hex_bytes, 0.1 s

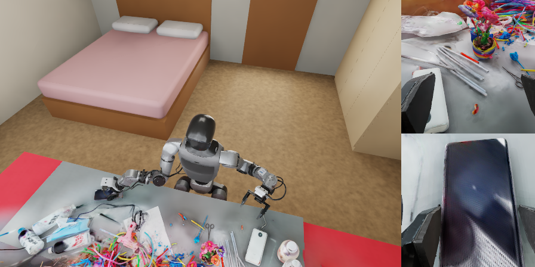R -500 1115 637, -69 72 -5, -7 1 100, 71. L 221 965 461, -63 28 -72, -75 2 66, 80. Camera 1141, 0 71 70, 100 0 0

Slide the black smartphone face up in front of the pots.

7FB7D27CE8587FD7A99D67FD80A8107C17FC86B000
